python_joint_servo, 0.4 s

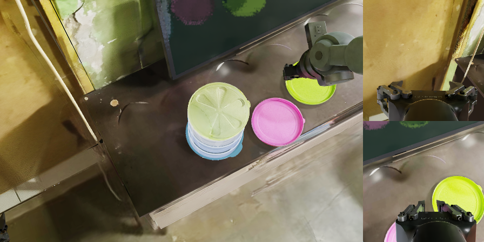R joints 37 29 -122 89 135 -14 23, 473 -484 72, 33 -10 -94, -31 -95 0, 26. L joints 116 -43 -60 -125 -50 33 5, 419 346 228, 78 -21 -58, -26 -97 0, 102. Camera 108 32 1093, 34 -17 -92, -44 -90 0
right.servo_j([0.638, 0.504, -2.133, 1.550, 2.348, -0.240, 0.395])
right.gripper.move(0.026)
left.servo_j([2.021, -0.748, -1.044, -2.190, -0.877, 0.579, 0.080])
left.gripper.move(0.102)

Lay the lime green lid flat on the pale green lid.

right.servo_j([0.609, 0.517, -2.125, 1.522, 2.368, -0.225, 0.387])
